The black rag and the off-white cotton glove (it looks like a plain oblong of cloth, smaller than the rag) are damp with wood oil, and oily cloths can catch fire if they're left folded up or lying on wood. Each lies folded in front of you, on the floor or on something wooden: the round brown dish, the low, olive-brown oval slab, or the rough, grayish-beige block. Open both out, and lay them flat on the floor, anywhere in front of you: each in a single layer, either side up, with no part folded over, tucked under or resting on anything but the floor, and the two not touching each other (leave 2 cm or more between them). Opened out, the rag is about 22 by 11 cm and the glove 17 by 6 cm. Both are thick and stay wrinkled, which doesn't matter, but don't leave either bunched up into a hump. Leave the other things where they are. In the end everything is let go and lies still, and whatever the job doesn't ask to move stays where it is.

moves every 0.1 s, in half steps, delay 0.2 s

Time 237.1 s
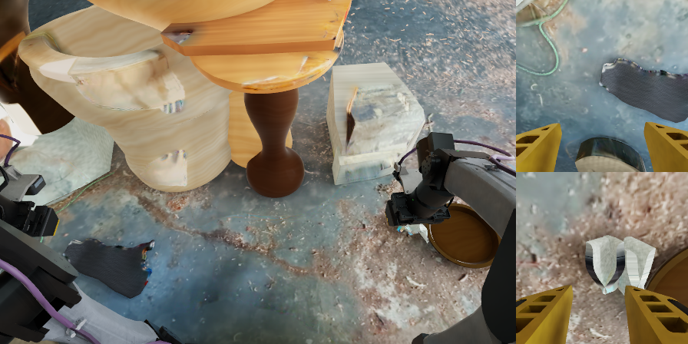C556 R570665322501600507600499505043 L366638310489599507599511501070

R502512501500502494500
R502514501500502492500
R502516501501502488500
R503516503502504486500
R503512505502504486500
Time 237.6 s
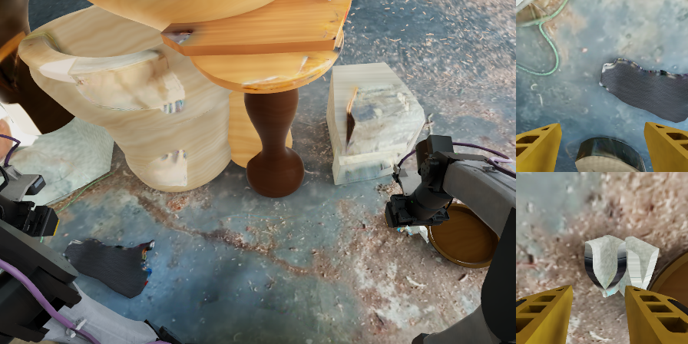C556 R570668322501600507600499505043 L366638310489599507599511501070

R504512507500504484500
R507514506501504482500
R507514504501504482500
R508514502501506482500
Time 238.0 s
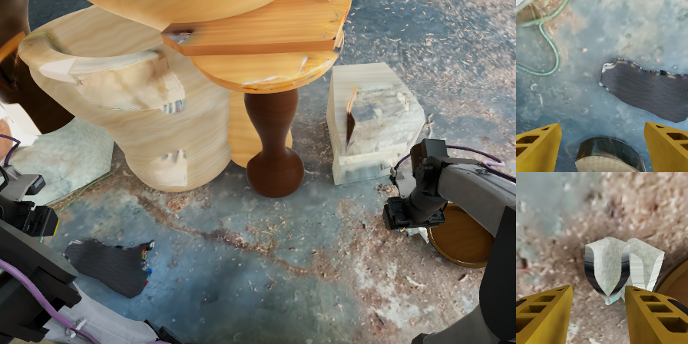C556 R570670322505600508600495505043 L366638310489599507599511501070

R508514502501506482500
R506514502501506482500
R506512502500504485500
R506508502499504489500
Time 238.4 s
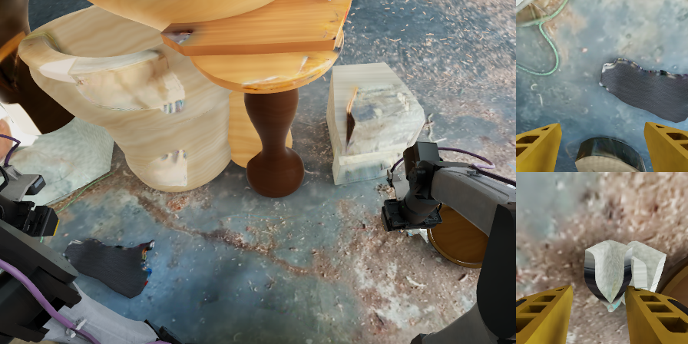C556 R570672322511599508599489505043 L366638310489599507599511501070

R506504500500504492500
R504502499500504492500
R504502499500504492500
R504502499500504492500
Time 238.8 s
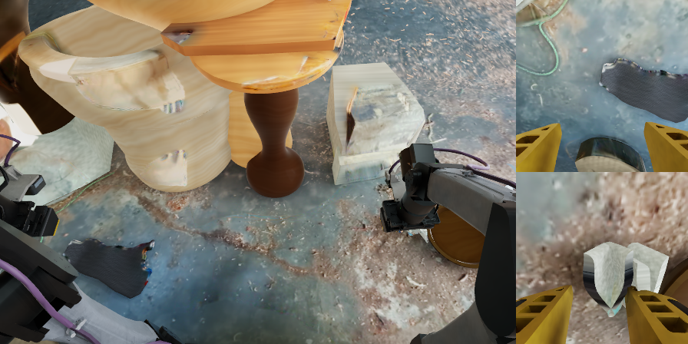C556 R570673322512599508599487505043 L366638310489599507599511501070

R504500499500504494500
hold
hold
hold
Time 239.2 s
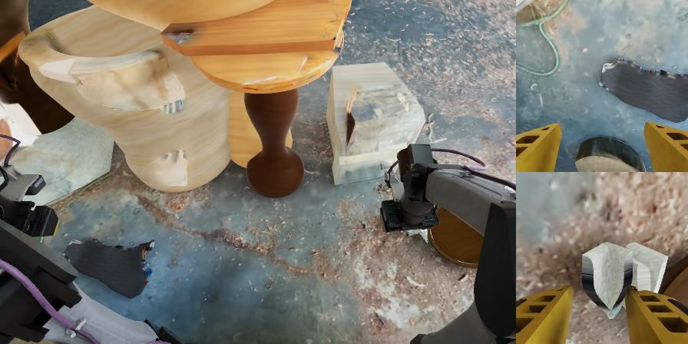C556 R571673322515599508599485503043 L366638310489599507599511501070

hold
hold
hold
hold
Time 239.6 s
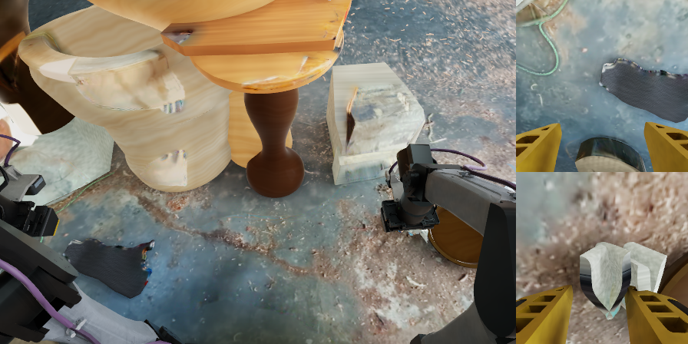C556 R571673322516598508599484502043 L366638310489599507599511501070

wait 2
R498500499498500499495
R498500499498500499495
R498500499500500500492
R497498503501500502492
R499498504501500502492
R497498503501500502492
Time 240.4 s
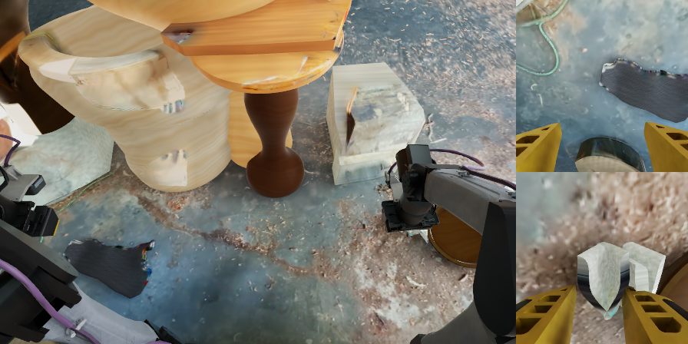C556 R571673322517598508599483503033 L366638310489599507599511501070

R499498504501500502492
R499498504501500502492
R499498504501500502492
R499498504501500502492
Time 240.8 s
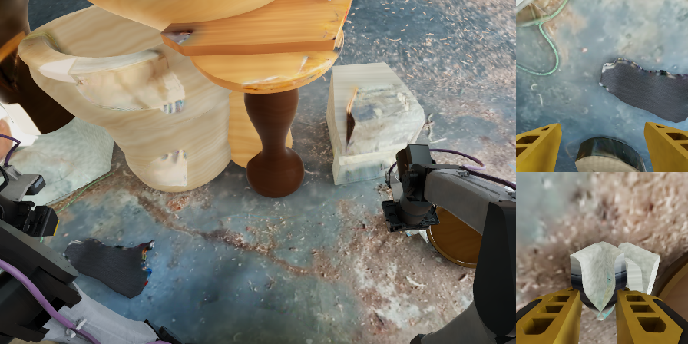C556 R571673322517598508599483503022 L366638310489599507599511501070

R499498504501500502492
R499498502502500501493
R499498502502500501494
R499498502500500500495
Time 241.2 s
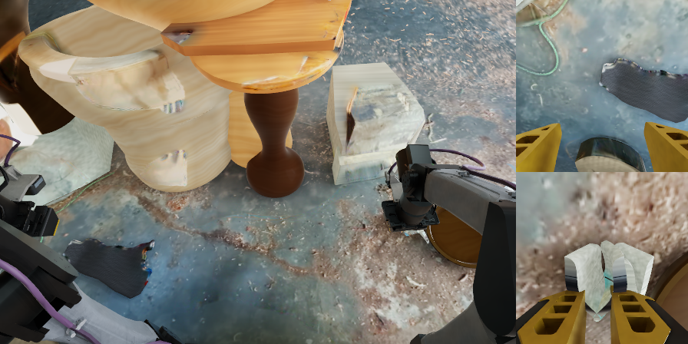C556 R571673322517598508599483503015 L366638310489599507599511501070

R500498500500500500495
R499498502500500500506
hold
hold
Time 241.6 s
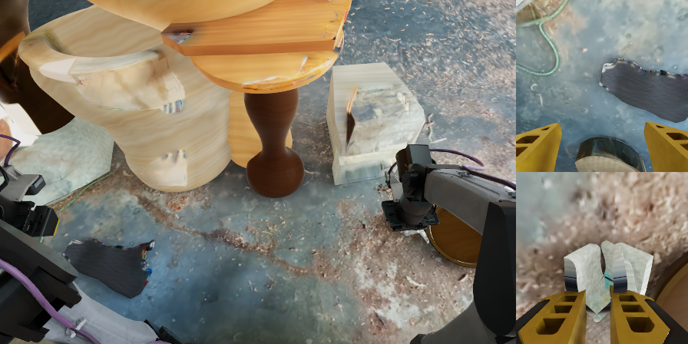C556 R571673322517598508599483503015 L366638310489599507599511501070

hold
hold
hold
hold
hold
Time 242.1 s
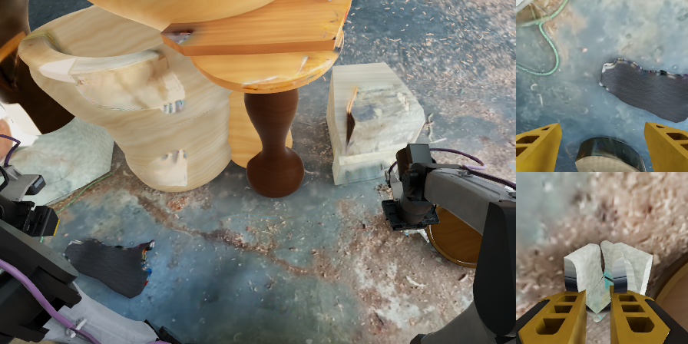C556 R571673323517598508599483502015 L366638310489599507599511501070

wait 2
R484498498500500508500
R470494496500498515500
R455488497498498522500
R448484495497496526500
R442476491498496524500
R441472487499496520500
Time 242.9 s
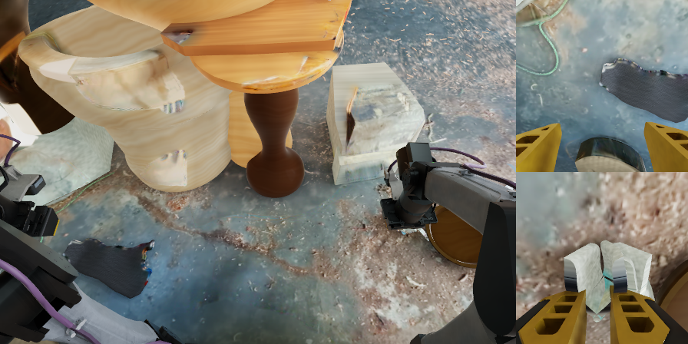C556 R568672324509599509600490502015 L366638310489599507599511501070

R444460483499498512500
R448448486502498507500
R452436487505500505500
R456432486505500503500
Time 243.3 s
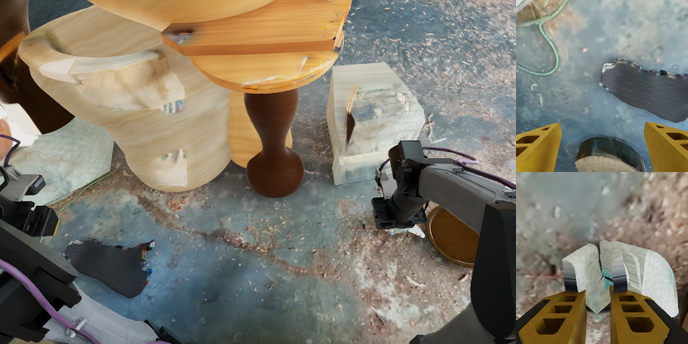C556 R560670322502600506600498504015 L366638310489599507599511501070

R459434483
R460438479
R456440478503502503500
R455440476
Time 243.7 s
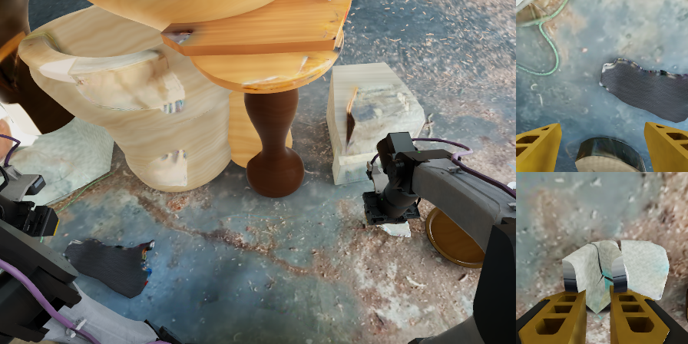C556 R554663323501600509600499505015 L366638310489599507599511501070

R449436474
R445434473505502503500
R443434473505502503500
R445436471505504503500
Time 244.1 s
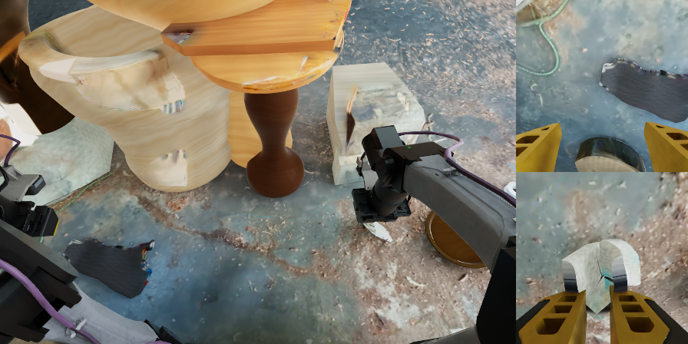C556 R545655321499600510600500506015 L366638310489599507599511501070

R445436471503504503500
R445438471503504503500
R467452475503504503500
R487466478504506501500
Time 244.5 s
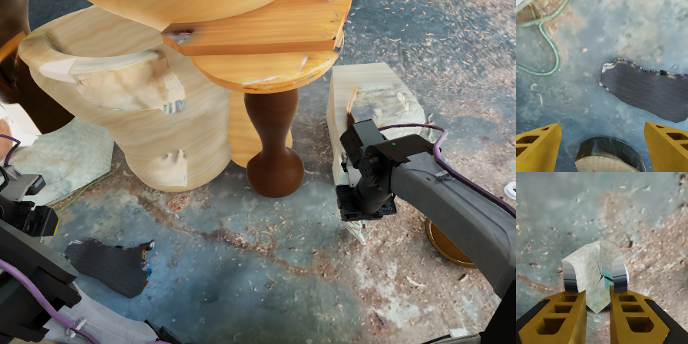C556 R534647319497599511600502506015 L366638310489599507599511501070

R505478483
R505480487
R505482489
R503482488
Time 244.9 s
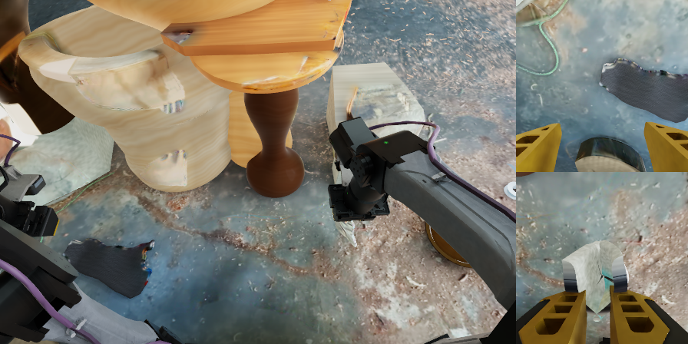C556 R532646318497599511600503504015 L366638310489599507599511501070

R503484490
R502492492
R501502496
R501506498
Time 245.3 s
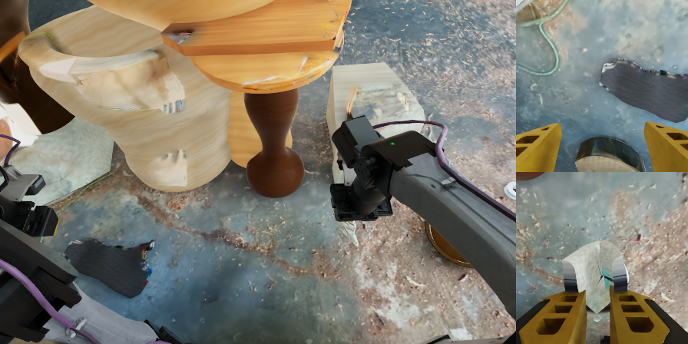C556 R533643316496599514600504503015 L366638310489599507599511501070

R501506498
R501506498
R502506499
R502504499
R502504501
R502504499
R502504499
R502504499
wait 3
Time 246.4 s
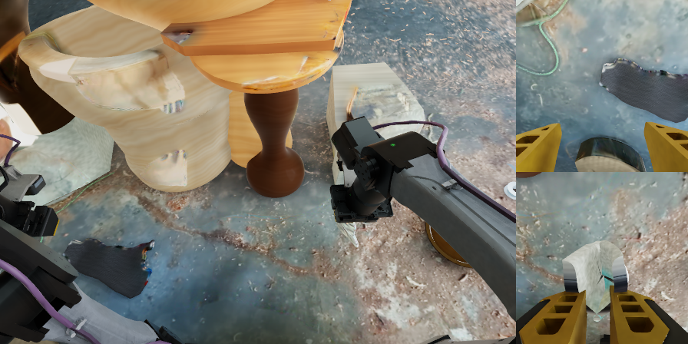C556 R532643316496599513600504504015 L366638310489599507599511501070

R471506499500504500500
R441508495499508502500
R443508496499508502500
R435510502499514502500
R432508507503520503500
R441504512503518503500
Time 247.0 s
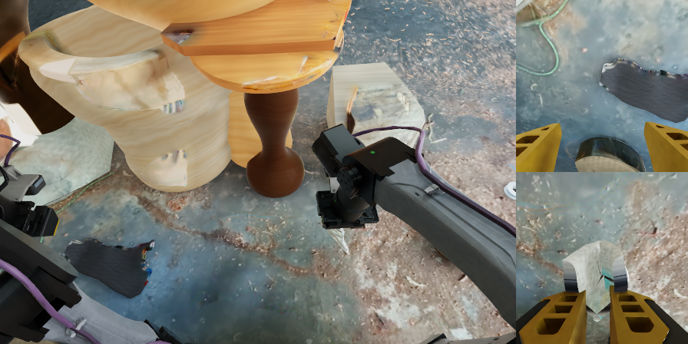C556 R525644313496599511600503503015 L366638310489599507599511501070

R442504516506518508500
R448504524510520511500
R469516523510514517500
R487528519510508523500
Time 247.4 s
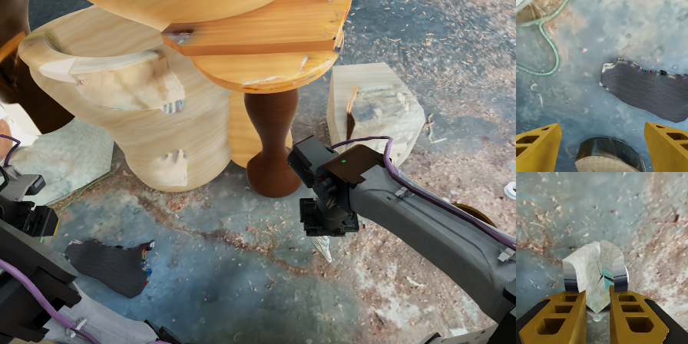C556 R518647310497600509600503498015 L366638310489599507599511501070

R517538515506504531500
R531530514506500539500
R536514520511496546500
R534510521512490551500
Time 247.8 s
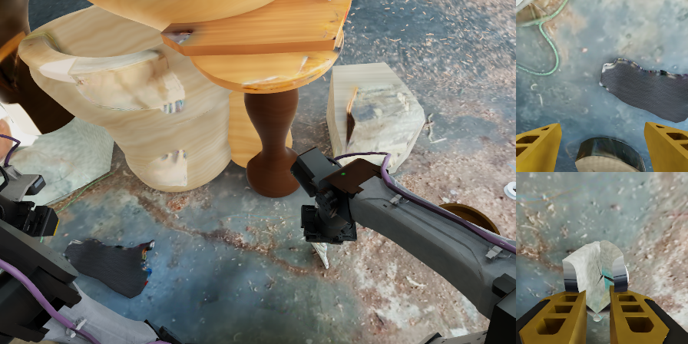C556 R521655309492599507599509491014 L366638310489599507599511501070

R533514517510486550500
R531516514510484550500
R532518511512482551500
R533522509512480549500
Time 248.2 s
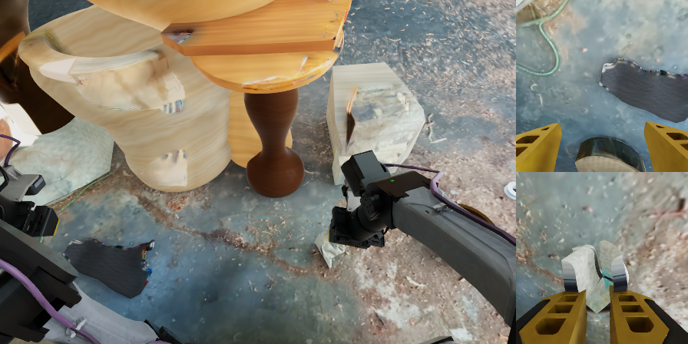C556 R532660309473596507595528487014 L366638310489599507599511501070

R531522506512480549500
R530522510513482547500
R514512510513482537500
R510508509513484530500
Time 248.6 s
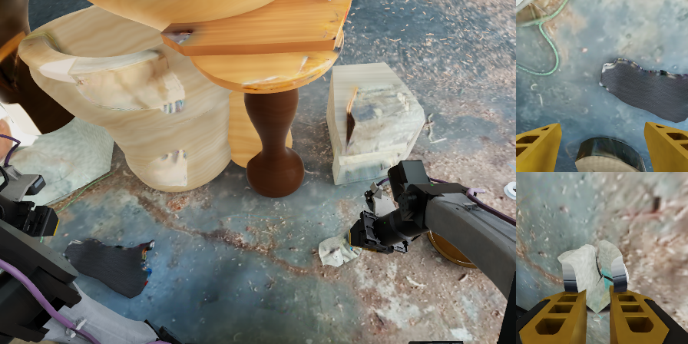C556 R541666309455589506588545488014 L366638310489599507599511501070

R512504509512486526500
R516508508510490525500
R514504508509494521500
R511500507508492517500
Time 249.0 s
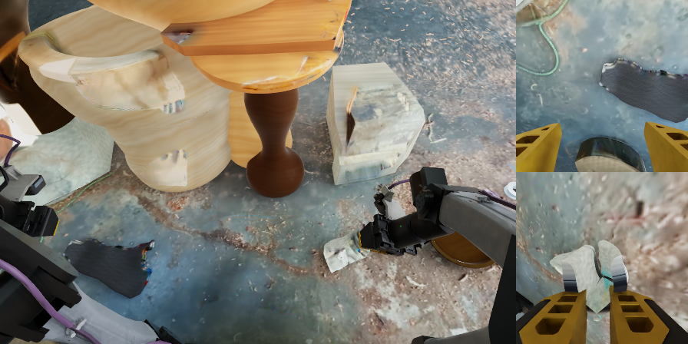C556 R546669309447584507584554492014 L366638310489599507599511501070

R509498506506492516500
R511500505504496516500
R513500505503496513500
R514498504501496513500
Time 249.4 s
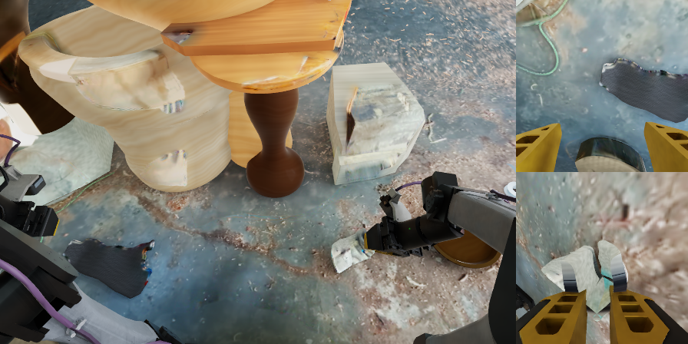C556 R548670309442581507581558495014 L366638310489599507599511501070

R515500504501496513500
R515500504501498511500
R511498505502498509500
R507496506502498507500
